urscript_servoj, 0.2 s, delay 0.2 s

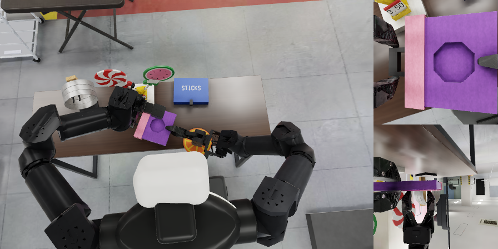R joints -57 -40 116 -87 33 4 -47, 391 27 99, 41 91 -1, 2 0 100, 15. L joints -90 37 -112 -106 4 50 -64, 451 166 104, 5 11 -99, -92 40 0, 52. Camera 38 -32 1269, 30 -2 -95, -11 -99 -1
servoj([-0.9901, -0.7008, 2.0214, -1.5160, 0.5728, 0.0735, -0.8202]) # right
rq_move(215) # right
servoj([-1.5763, 0.6390, -1.9623, -1.8558, 0.0669, 0.8731, -1.1138]) # left
rq_move(115) # left

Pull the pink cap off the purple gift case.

servoj([-0.9905, -0.7516, 2.0318, -1.5471, 0.5938, 0.0664, -0.8378]) # right
rq_move(255) # right
servoj([-1.5808, 0.6593, -1.9675, -1.8436, 0.0632, 0.8391, -1.1135]) # left
rq_move(226) # left
